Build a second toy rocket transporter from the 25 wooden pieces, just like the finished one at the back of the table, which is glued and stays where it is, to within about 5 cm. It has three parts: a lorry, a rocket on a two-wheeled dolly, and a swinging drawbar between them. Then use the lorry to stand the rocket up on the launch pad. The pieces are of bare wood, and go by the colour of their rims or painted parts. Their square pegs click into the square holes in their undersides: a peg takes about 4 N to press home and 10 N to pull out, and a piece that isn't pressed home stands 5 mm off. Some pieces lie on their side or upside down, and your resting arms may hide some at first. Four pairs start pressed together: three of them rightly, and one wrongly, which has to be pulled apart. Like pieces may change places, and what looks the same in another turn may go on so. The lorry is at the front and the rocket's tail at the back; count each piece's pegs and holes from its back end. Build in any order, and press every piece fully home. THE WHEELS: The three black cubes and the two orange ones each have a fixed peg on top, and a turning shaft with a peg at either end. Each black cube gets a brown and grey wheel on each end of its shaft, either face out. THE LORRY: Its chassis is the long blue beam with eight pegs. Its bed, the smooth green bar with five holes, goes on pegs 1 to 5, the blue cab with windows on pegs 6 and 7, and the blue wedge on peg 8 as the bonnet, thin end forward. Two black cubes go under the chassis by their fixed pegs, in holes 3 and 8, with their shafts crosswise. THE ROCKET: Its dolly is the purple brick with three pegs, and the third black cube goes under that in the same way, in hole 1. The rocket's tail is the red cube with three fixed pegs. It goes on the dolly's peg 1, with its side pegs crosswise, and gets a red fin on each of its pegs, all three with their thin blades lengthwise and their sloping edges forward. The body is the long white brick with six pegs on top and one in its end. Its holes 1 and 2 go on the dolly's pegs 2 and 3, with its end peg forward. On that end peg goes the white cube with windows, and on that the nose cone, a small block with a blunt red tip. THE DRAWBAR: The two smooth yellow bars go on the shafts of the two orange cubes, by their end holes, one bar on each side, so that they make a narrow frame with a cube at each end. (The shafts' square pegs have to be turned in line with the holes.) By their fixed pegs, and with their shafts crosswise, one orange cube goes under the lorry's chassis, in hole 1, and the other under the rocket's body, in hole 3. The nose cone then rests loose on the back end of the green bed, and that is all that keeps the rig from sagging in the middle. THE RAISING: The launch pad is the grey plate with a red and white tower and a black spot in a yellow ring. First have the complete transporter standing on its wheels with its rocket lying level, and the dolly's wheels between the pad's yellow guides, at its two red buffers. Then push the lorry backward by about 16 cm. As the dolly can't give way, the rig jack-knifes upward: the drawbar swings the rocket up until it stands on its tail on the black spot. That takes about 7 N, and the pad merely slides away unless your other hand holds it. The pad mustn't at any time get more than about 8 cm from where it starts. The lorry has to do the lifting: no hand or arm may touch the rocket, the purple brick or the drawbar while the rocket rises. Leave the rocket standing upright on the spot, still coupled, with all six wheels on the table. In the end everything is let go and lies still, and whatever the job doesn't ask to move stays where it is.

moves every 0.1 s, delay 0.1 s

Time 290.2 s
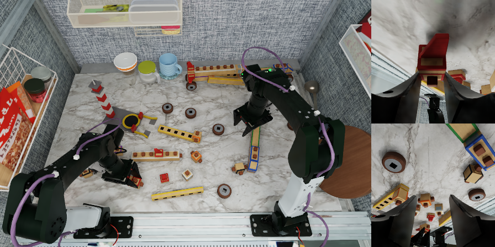C558 R550685359501600501550500414049 L451706315519597486526508596032

R499498501 L505497519508498497490
R499498501 L505497519508498497490
R499498501 L505497519508498497490
R499498501 L505497519508498497490
R499498501 L505497519508498497490
R499498501 L505497518508498497490
R499498501 L504497515506498497490
R499498501 L503497511505498498490
R500498501 L502497508503499499490
L501497506
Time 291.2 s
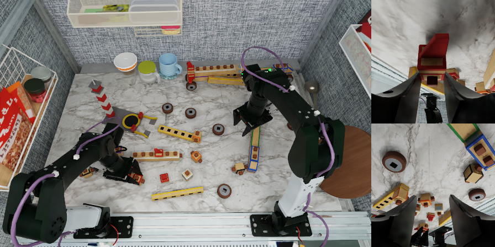C558 R550685359501600502551501414049 L452706318521597490525504597032

L501497505
L501497505
L501497505
L501497505
L501497505
L501497505
L501497505
L501497505
L501497504
L501497504
L501498502
L501498502
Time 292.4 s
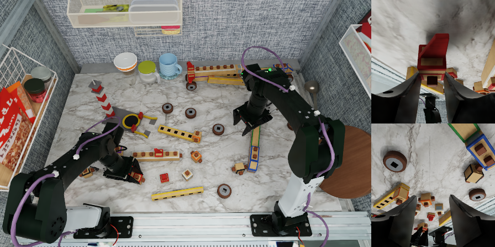C558 R550684359501600502551501414049 L452706319522597492525502597032

L501498502
L501498502
L500498502
L501498502
L500498502
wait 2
L500502501
L499505502501500499490
L499506502
L499509501
L499512498
L499513495
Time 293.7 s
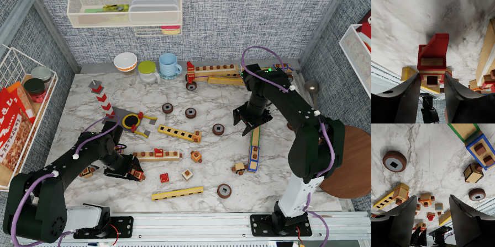C558 R550684359501600502551501414049 L452706321523597495524499597032

L498514493
L498515491497500500490
L497513490496500500490
L497512490496500500490
L498510491496501501490
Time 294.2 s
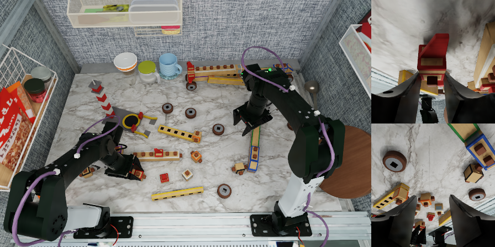C558 R550684359501600502551501414049 L452707322524597497523498597032

L498510490496501501490
L498510490496501501490
L498509489496501501490
L498509489496501501490
L498509489496501501490
L498509489496501501490
L498509489496501501490
L498508490496501501490
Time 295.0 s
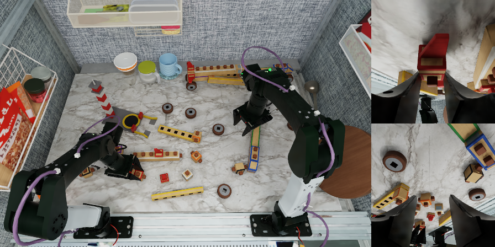C558 R550684359501600502551501414049 L452708322524597496523498597032

L499506494
L500503497
L500501498
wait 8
L499501499500501500519
L499501499500501500519
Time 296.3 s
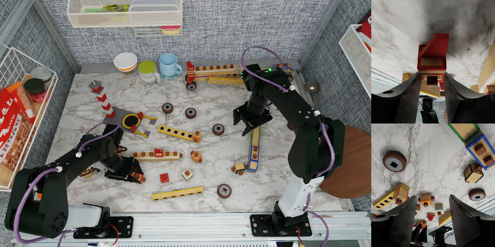C558 R550684359501600502551501414049 L452710320523597493523501597032

L499501499500501500518
hold
hold
hold
hold
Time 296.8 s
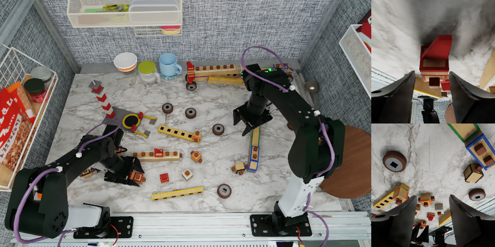C558 R550684359501600502551501414049 L452710319523597493524502597049

R511503500505500494500 L499485502
R523505499509499488500 L498472502
R535508498513498481500 L497465504503507501500
R542509499516498477500 L497463505505513501500
R545510503517499475500 L496474502504520503500
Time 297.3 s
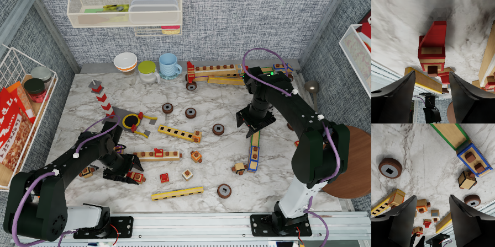C558 R556685356512599508552501414049 L452703321523597495529498596049

R545512506518500474500 L496486497503524504500
R545513507517500474500 L496492496503527505500
R545512507517501473500 L496496497503528505500
R544510508517501473500 L496495500504529505500
R544508508517502473500 L496495502505529505500
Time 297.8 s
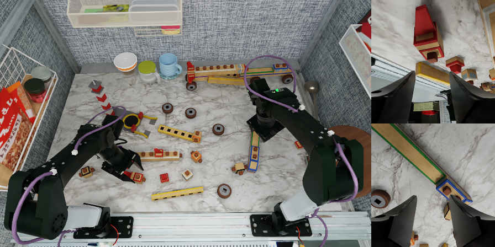C558 R570690355537590523552501415049 L451701320519598492555496584049

R543506508517503473500 L496495502505529505500
R543505508517504473500 L496495502505529505500
R542504508516505474500 L496495503505529505500
R542503507516505474500 L496494503504529505500
R541502506515506474500 L496494504504529504500
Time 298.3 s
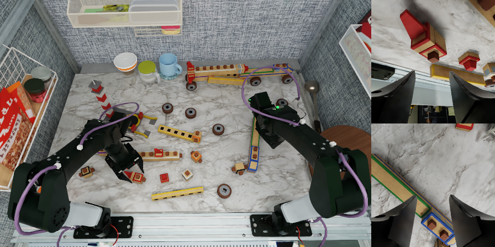C558 R583694354559574533550499414049 L451700320513599491580495560049

R542501505515507474500 L496494504504529504500
R541499505515508475500 L495495503504530504500
R541499504514509476500 L496495503504530505500
R540497503514510477500 L496494504504530505500
R538496503514510478500 L496494505504529504500
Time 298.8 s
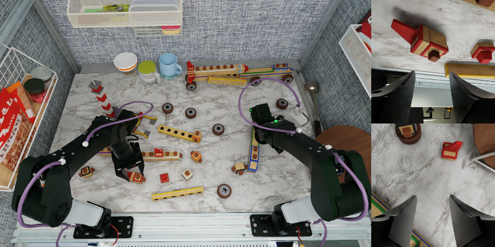C558 R593697354574556537546498411049 L451700320508599490595496532049

R536497501512510479500 L495494505504529504500
R534499500511510480500 L495494505503529504500
R530500499509510481500 L496494505503529505500
R527501497507509483500 L497494506503529505500
R523501497506508486500 L497494506503529504500
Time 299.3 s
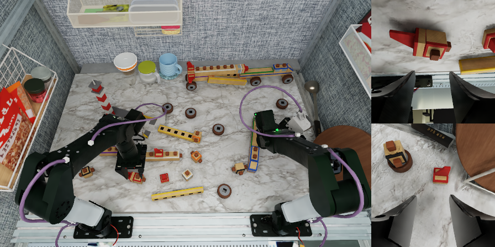C558 R603698355585538536539500408049 L450700320502600491600498498049

R521502496505507488500 L496494506503529504500
R518504497504506490500 L496493506502529504500
R515507496503505492500 L496493506502530504500
R513508496502505493500 L497493506502530505500
R512508495502504494500 L497494506502530505500
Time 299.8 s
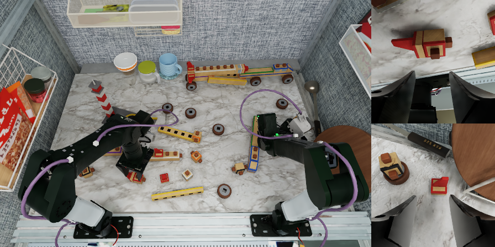C558 R608699356589530534536501407049 L450699320497600492594500465049

R511506494501504495500 L497493506502529505500
R509505492501504495500 L497493507502529504500
R508503493501504496500 L497493507502529504500
R507503492500504496500 L498493507501529504500
R507504491500504496500 L498493507501529505500
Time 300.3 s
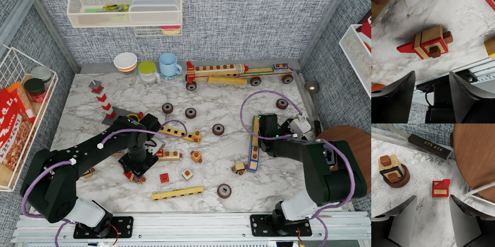C558 R609700357589529534535502406049 L450699320491599494576503435049

R507504491500504496500 L498492507501529505500
R507504491500504496500 L498492507501529505500
R507504491500504496500 L498492507501529505500
R507504491500504496500 L498493507501529505500
R507504491500504496500 L497493506500529505500
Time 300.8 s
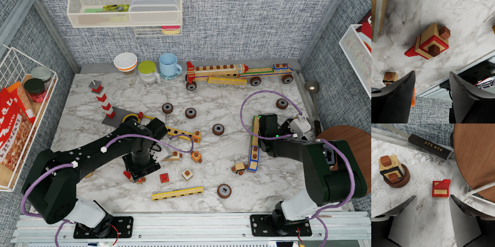C558 R609700357589529534535502406049 L450699320486599497549504413049

R506503491499503496500 L497493505500529505500
R504501494500502497500 L496493504500529506500
R502499497 L495493503499529506500
R501499499 L494493502499529506500
L493494501499529507500
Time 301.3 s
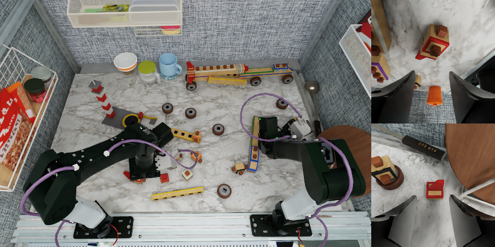C558 R610701355591526532533501406049 L450698321482598501517504402049

L493494500499529507500
L493495500499528507500
L493497500499527506500
L492500501500519505500
L493503501500512504500
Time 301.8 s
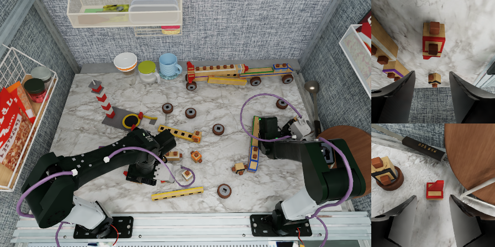C558 R610701355591526532533501406049 L450698321478597504485501401049

L496504503502507502500
L498506504502504501500
L499504504503502501500
L500501504503501501500
L499499504503501501500
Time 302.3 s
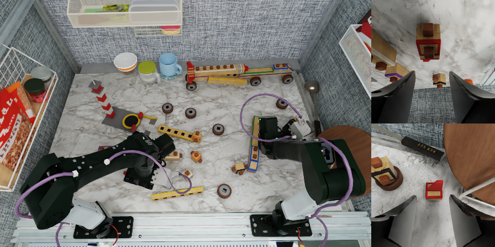C558 R610701355591525532533501405049 L448701320477597504477499403049

L499499503
L499499502
L499499502
L498499502
L498499502
L498499502
L498499502
L498499502
L499499502
hold
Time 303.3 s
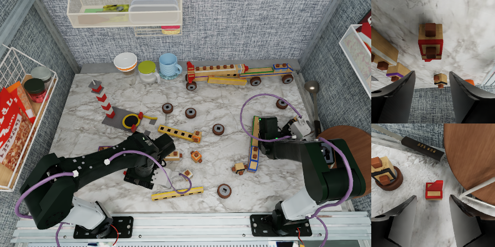C558 R610701355591525532533501405049 L448701321476597506477500403049

hold
hold
hold
R504507501 L500507500
R507512502 L499513501
R508514502 L499515501
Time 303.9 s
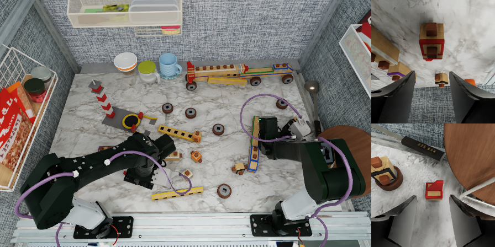C558 R611702355591525532533500405049 L448701321476597507476501403049

R508512505 L499516502
R505508508503499501500 L500515503
R504507509503499501500 L500514503
R503508508503498502500 L500512503
R503508508502498502500 L500512503
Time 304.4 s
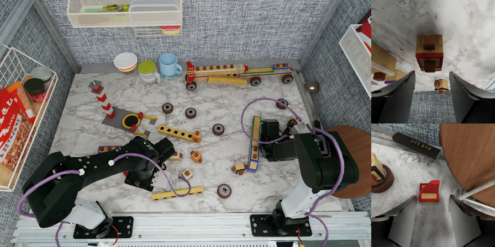C558 R614707354593524529531498405049 L448706321476597507476501403049

R504508507502498502500 L499512503
R503508508502498503500 L498512502
R501506508502497503500 L498509502
R500504508502497503500 L499506502
R498502507502497503500 L499503502
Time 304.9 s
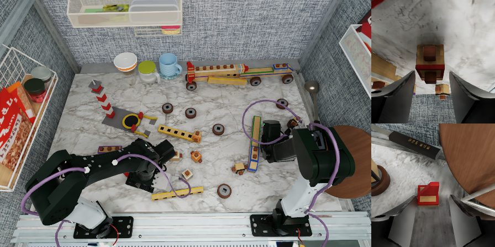C558 R616709355593523529530498405049 L448710321476597508475502403049

R498502506502497503500 L498503501
R498502505501497503500 L498502501
R498502505501497503500 L497502501
R498502506501497503500 L497502500
R498502506501497503500 L497502501
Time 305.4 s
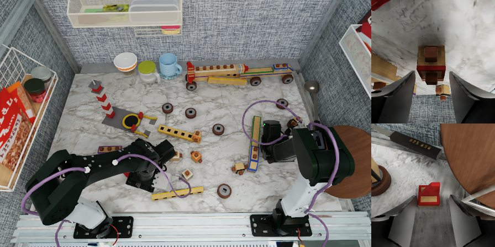C558 R616709355593523529530499405049 L448710321476597508475502403049

R498502506501498503500 L497502500
R498502505501498503500 L497502500
R498502505501498503500 L497502500
R498502505501498503500 L497502500
R498502505501498503500 L497502500
R498502505501498503500 L497502500
R499502505501498502500 L498502500
R499501504
R500500503
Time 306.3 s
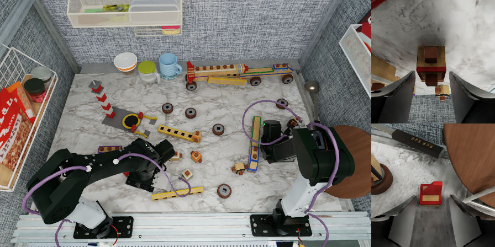C558 R615710355592525531532499405049 L447710322476597507476501403049

R499500503
R500499503
R500499502
R500499502
R500499502
R500499502
R500499502501500501460 L500500500500499500460
R500499502501500501460 L500500500500499500460
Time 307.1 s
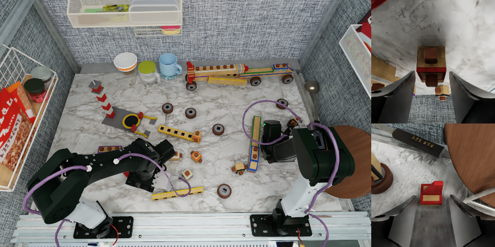C558 R615710356592525531532499405044 L447710322476597507476501403044

R500499502501500500462 L500500500500499500461
R500499502501500500469 L500500500500499500469
R500499502501500500469 L500500500500499500469
R500499502501500500469 L500500500500499500469
R499486501 L501485500500499499490
R499473501500499500490 L503470501
R495469502498496502490 L514461504500497492490
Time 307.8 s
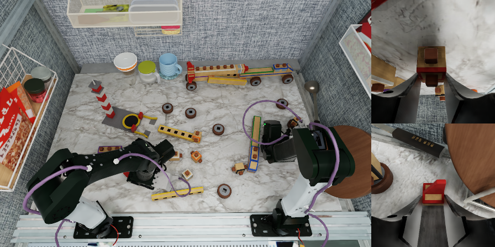C558 R615710355592526531532499405032 L447710321475597507476501403031

R491468506496492504490 L527455507501495485490
R489478507494491505490 L528461506501494483490
R484487506489486506490 L532466503499493480490
R480492506487483508490 L536471502497492478490
R482492506489485507490 L531476500497493481490
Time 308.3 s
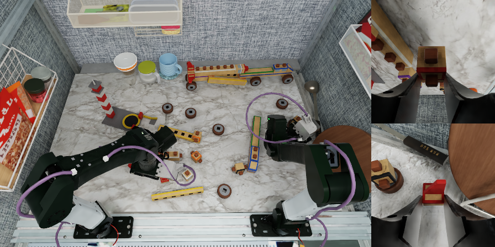C558 R613701356587531537539498408032 L455698326488599508481506402031

R478490509489482507490 L538476503498493477490
R475490510489479508490 L542477504498493475490
R478492508491482506490 L536480503498495479490
R475489509491480507490 L543479506499495475490
R472489510491478507490 L549480509499495472490
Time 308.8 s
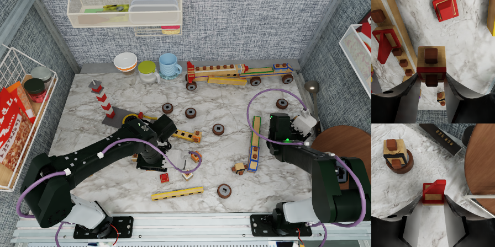C558 R608700357576544547556492417032 L464693327506600504490505401031

R468487510490474508490 L558480513498495468490
R465485511491472509490 L564478516499495465490
R464485510491471508490 L568479517499497464490
R462487509491470508490 L568481516498498464490
R462488507492469508490 L567481516498499464490
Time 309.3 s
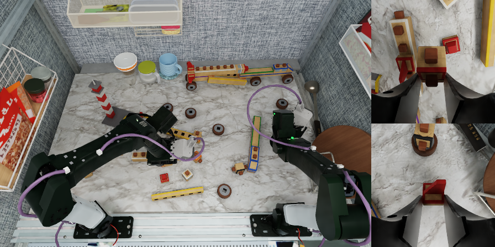C558 R598698359555558560578491438032 L480691331536593502498503400031

R461487507493468508490 L567480517498500465490
R460484507495468507490 L565479516498502465490
R460482507497468507490 L563480514498503467490
R461481506498468507490 L561480513498505468490
R460481505499467507490 L559481512498506469490
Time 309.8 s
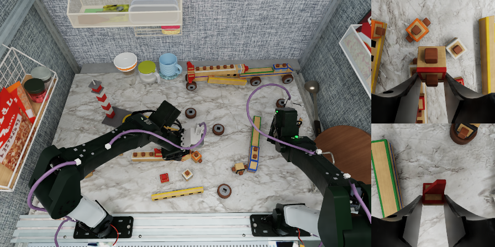C558 R588697359530568567593494465032 L496690336560580501501500400031

R460479504500467507490 L556483510498507470490
R460478503502467507490 L554483509498507470490
R460477502503467507490 L552484508499508471490
R460475502504467507490 L551484508499509472490
R461474501506467507490 L549485508500510473490
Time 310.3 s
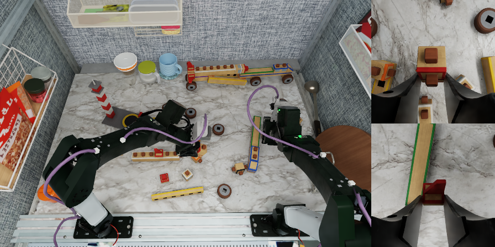C558 R576695358500572570600501499032 L511692340577563495497497400031

R461473501507467507490 L548486506500511474490
R462472499508467508490 L546486505501511475490
R462471498509467508490 L545485504501512475490
R462470497510467509490 L542485503502512476490
R462469496511467509490 L540483503503512477490
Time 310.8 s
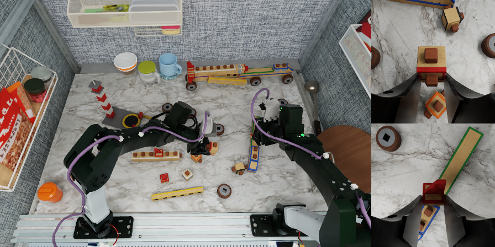C558 R564691357471569566594509532032 L523697344587547489491493401031

R462468495512468509490 L538480502504512479490
R462468494513468510490 L536478503505512480490
R462468492514468510490 L534476502505511481490
R463468491515468511490 L532477501505511482490
R463467490516468511490 L527481498505510485490
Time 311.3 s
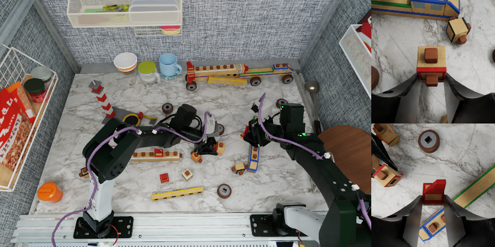C558 R554686354444560557578514561032 L530702347592536483485493401031

R463467489517468512490 L522488497505509487490
R464468489518469513490 L518487495504507490490
R464468488518469513490 L515487494503506492490
R467470488518471513490 L512487493502505494490
R469473487518472513490 L511487492502505494490
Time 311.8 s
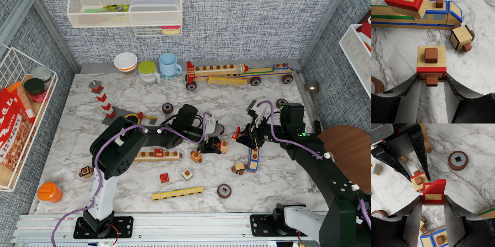C558 R544680350421545543552512584032 L534702348594529481481497402031

R471477487516475513490 L511487492502505495490
R473480487515476512490 L511487492502505495490
R477489486512479511490 L511487492502505495490
R482497486510482509490 L511487492502505495490
R486500487507486507490 L511487492502505495490
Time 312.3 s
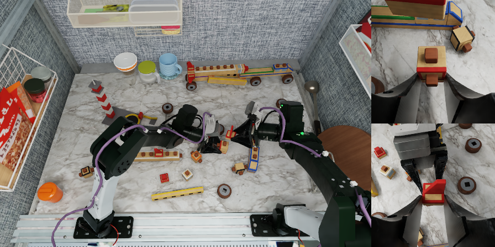C558 R538676348411532532535504594032 L534702348594529481481497402031

R489500489506489506490 L511487492502505495490
R492500492505491505490 L511487492502505495490
R494502492504492504490 L510487493502505495490
R496505493502493504490 L507488496502504495490
R496505493502494503490 L504489501502503496490
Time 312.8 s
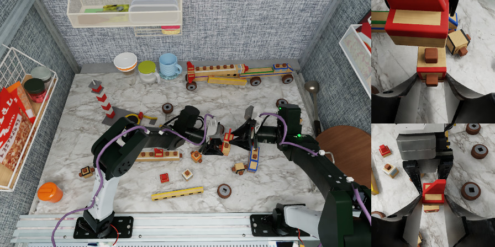C558 R537678347408529527529501596032 L536702346594528478478497402031

R496503493502495503490 L503490503502501497490
R496499493502495503490 L502492503502501498490
R496497494502495504490 L502492503502501498490
R496496494502495504490 L502492503502501498490
R496496494502495504490 L502492503502501498490
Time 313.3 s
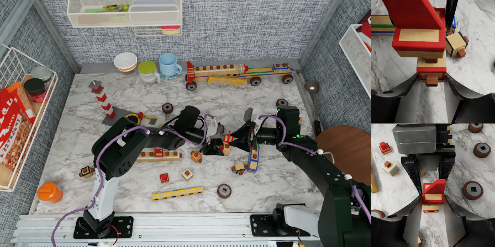C558 R537680347408528526528501596032 L536701345594527477477498403031

R496497494501496503490 L502492504502501498490
R496497494501496503490 L502492503
R496497494501496503490 L501493503
R496497494501496503490 L500495502
R496497494501496503490 L500495502
